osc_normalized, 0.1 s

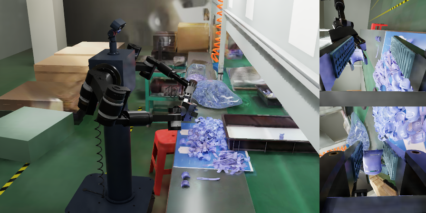R 500 -3 180, 25 90 -36, -34 -27 -90, 29. L 437 87 166, -11 -98 -18, -15 20 -97, 52. Base. Camera 539 -1769 856, -12 93 -34, 99 13 0

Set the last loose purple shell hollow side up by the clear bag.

[0.000, 0.000, 0.000, 0.000, 0.000, 0.000, 0.56, 0.046, -0.026, 0.034, -0.064, 0.040, 0.060, -0.26, 0.000, 0.000, 0.000]
